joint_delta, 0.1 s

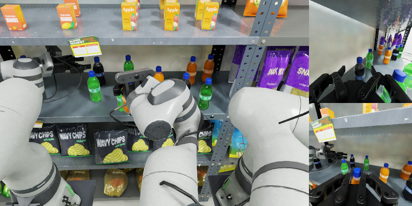R joints -27 -97 103 -162 -14 209 115, 377 77 214, 95 27 -17, 28 -96 1, 26. L joints -89 -89 108 -128 2 162 102, 629 286 152, 54 -82 -19, -84 -55 1, 88. Camera -328 13 690, 76 -5 -64, -5 -100 2

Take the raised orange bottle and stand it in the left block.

R478519515526585527418474 L538563501474463466515501
